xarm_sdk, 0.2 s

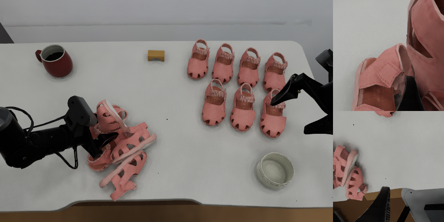R 270 -256 225, 10 47 -88, -45 -77 -46, 95. L 318 172 95, 48 -65 -58, -82 -56 -5, 56. Camera -8 24 712, 52 -1 -86, -3 -100 0
right.set_servo_cartesian([270.0, -256.5, 225.2, -152.5, 7.7, -26.6])
right.set_gripper_position(812)
left.set_servo_cartesian([318.2, 172.1, 95.3, -175.0, -54.4, -59.7])
left.set_gripper_position(478)

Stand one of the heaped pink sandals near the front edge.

right.set_servo_cartesian([269.9, -256.5, 225.1, -152.5, 7.7, -26.5])
right.set_gripper_position(821)
left.set_servo_cartesian([317.6, 172.1, 99.6, -175.4, -54.4, -59.4])
left.set_gripper_position(135)
